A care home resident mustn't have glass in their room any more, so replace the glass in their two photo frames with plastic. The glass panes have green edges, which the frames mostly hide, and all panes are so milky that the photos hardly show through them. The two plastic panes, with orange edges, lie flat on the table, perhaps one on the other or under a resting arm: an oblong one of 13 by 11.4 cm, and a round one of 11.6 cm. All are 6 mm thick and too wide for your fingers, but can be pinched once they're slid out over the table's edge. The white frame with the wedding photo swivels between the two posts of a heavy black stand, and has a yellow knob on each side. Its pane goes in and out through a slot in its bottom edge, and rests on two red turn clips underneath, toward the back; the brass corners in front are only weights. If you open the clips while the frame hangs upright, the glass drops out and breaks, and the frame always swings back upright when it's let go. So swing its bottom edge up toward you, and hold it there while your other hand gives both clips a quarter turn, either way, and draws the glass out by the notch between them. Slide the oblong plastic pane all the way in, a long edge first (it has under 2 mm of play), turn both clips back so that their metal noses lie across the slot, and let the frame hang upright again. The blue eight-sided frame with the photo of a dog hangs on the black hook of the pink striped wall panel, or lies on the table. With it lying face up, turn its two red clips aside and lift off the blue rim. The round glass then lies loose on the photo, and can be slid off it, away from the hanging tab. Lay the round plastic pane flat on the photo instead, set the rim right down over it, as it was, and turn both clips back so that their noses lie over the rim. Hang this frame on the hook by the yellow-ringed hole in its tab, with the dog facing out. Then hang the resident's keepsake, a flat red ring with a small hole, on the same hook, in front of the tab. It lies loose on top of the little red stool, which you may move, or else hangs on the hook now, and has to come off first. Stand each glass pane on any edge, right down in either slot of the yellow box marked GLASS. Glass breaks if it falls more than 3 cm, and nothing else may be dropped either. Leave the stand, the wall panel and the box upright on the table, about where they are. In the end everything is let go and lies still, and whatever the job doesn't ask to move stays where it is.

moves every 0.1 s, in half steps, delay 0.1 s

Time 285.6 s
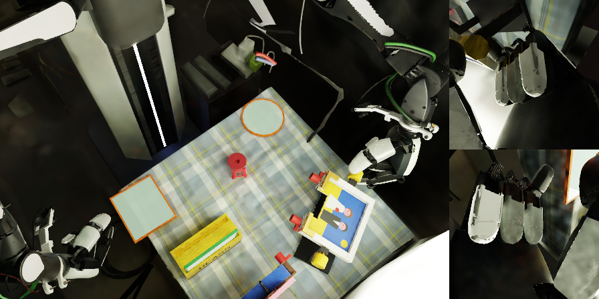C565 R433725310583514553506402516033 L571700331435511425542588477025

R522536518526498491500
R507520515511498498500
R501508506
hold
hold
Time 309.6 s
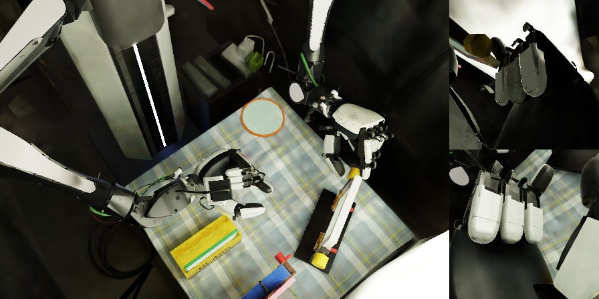C565 R518694317576547455464473411034 L570701335469519407563431465040

R466480525436472505500 L585434517528474505500
R463488508432476504500 L579404498539476510500
R459490496430478503500 L564404498549480517500
R458490480430482500500 L504412512549508517496
R459490474429484497500 L452418520546534517500
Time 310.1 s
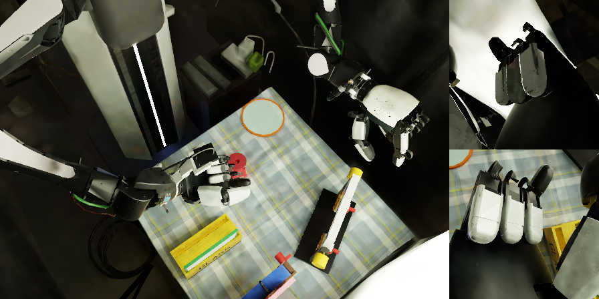C565 R508694321586523455489421440034 L583687337479552417571449450040

R459488467430484496500 L418426524538556502492
R458488469430484496500 L399424520528568495494
R458488469430482493500 L404434512519572476500
R456488472431478491500 L407440497508570474500
R453494477432476492500 L435462482506560460500
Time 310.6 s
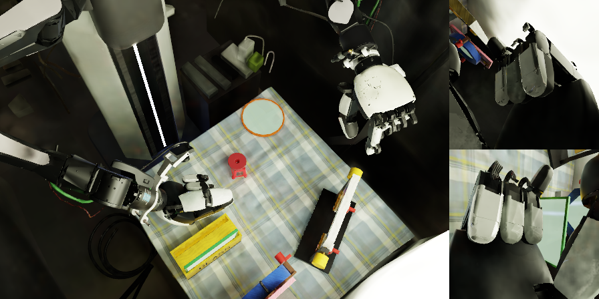C565 R500692315593494464491401491034 L564674339457574448533459415036

R450500480436474495500 L446474465502554455500
R446506490437468496500 L438486435500552458500
R445510491438466498500 L431496414499550463500
R441516494440464500500 L424510399499546463500
R439518497441460501500 L416520393497540469500
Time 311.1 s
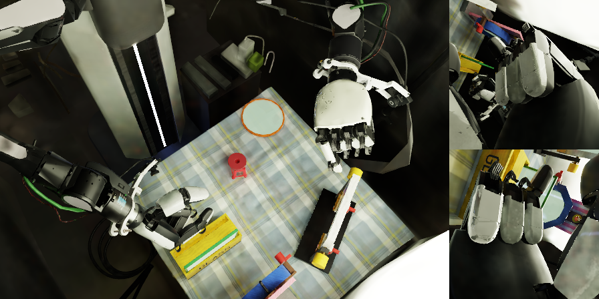C565 R488694313598480502481412543034 L551670325477591465473460413036

R439520494441458501500 L408530398494536477500
R440518488441458501500 L404532403492532483500
R444518483443458502500 L399534411492528490500
R446516483444458500500 L398534415490526493500
R452512482442458499500 L392534421487522498500
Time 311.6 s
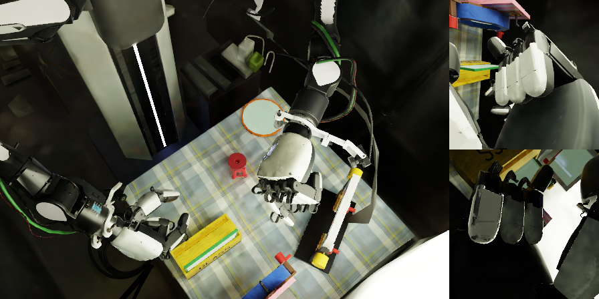C565 R474699313588494548458442570034 L530677302491592462440465428036

R458508480442458499500 L391532422484518501500
R463502479443456497500 L385530423480512508500
R468500480443454495500 L386528422474506509500
R472498481444454493500 L399536421474486513500
R474496485447454493500 L413538418468470514500
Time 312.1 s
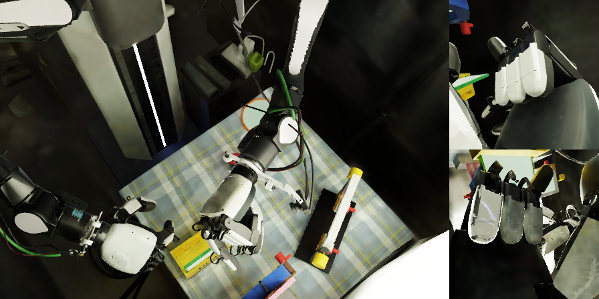C565 R464701308559530575425484565034 L503684281493581442431454445036

R480494486447452493500 L467550436475446507500
R484492489445452491500 L512566450483424503500
R488490492449450489500 L534560472493432503500
R488488496452448489500 L545550487501444503500
R489488498452446489500 L531536497504466505500
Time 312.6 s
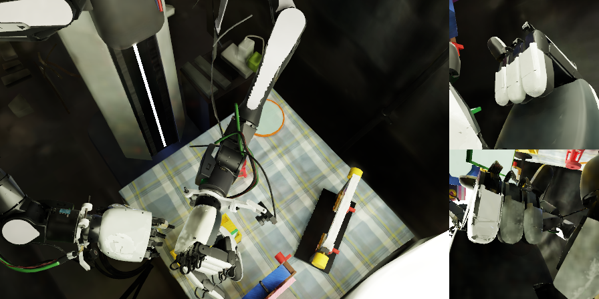C565 R459701306527564572404512526034 L503691273518572433451447431036

R489488502452444489500 L516514499503488509500
R489490502454444490500 L514496497
R489492502455444491500 L519490496
R486494500455444491500 L519492496
R484496499457442492500 L519490496
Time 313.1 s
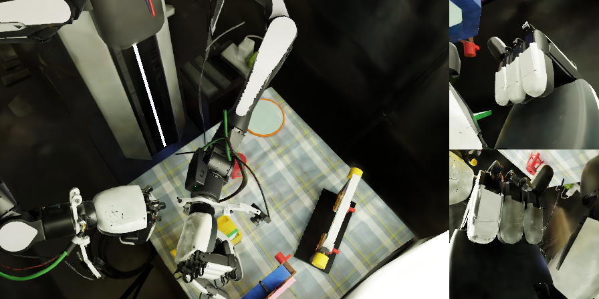C565 R454700306502587549405517475034 L502695273518574435454448428036

R477502491456442497500 L519490496
R477502484454442500500 L519490496
R467508477452440506500 L519492496
R463512472451438508500 L519492496
R480506484472464502500 L516494499
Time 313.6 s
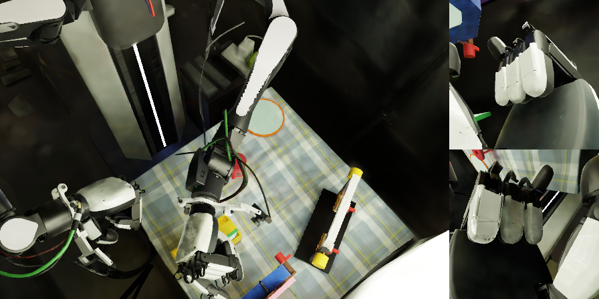C565 R445703302482598505432492427034 L502694273518574435455447428036

R499498497494490498500 L514496500
R504496501 L513496499
L514496497
L513496499
L513496499
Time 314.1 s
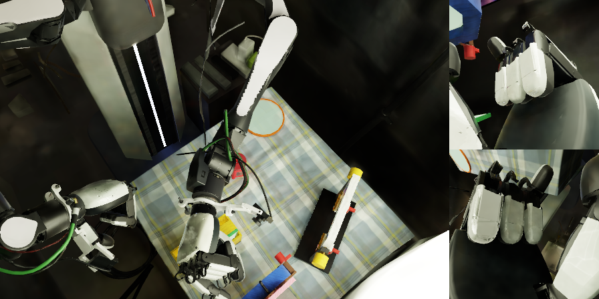C565 R444703301482598496440486421034 L503694273518574435455447428036

L511496498
L513496499
L513496499
L513496499
L511496498
L513496499
L513496499
L510496500
L519496496494496498500
L527496492489496495500
L531492487486496493500
L528494488487496491500
L517494492490498493500
L512494496
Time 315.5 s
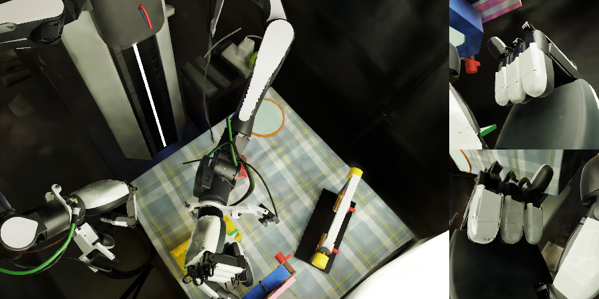C565 R444703301482598496440486421034 L507693271523567429454443432036

L510496500
L510496500
L510496500
L510498500
L510498500
L508498498
L508498498
L508498498
L507498500
L506498499
L506498499
L506498499
L506498499
L506498499
L504498501
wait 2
L502504494498500496500
L502510487495500494500
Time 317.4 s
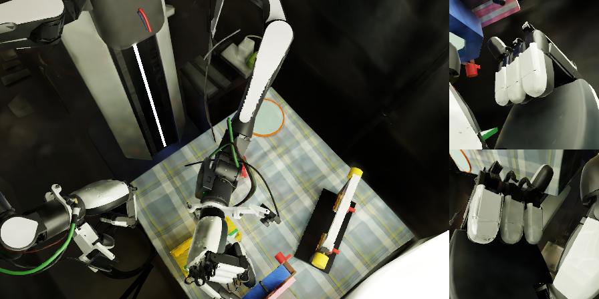C565 R444703301482598496440486421034 L508692270524565428453442433036

L507510483494500491500
L510508482492500490500
L505500489495500494466
L501498496497500498466
L497498498498502499480
